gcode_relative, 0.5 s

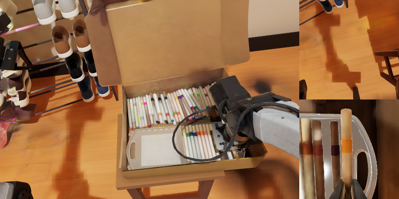R 276 -206 41, 32 -7 -94, 24 -96 15, 9. L 279 361 279, 47 3 -88, 4 -100 -1, 98. Camera -35 -98 589, 60 21 -77, 20 -97 -11

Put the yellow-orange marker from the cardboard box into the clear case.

T1 G91 G1 X-0.4 Y0.2 Z-7.9 A0.0 B0.0 C0.0 S4.7
T2 G91 G1 X0.0 Y0.0 Z0.0 A0.0 B0.0 C0.0 S98.2
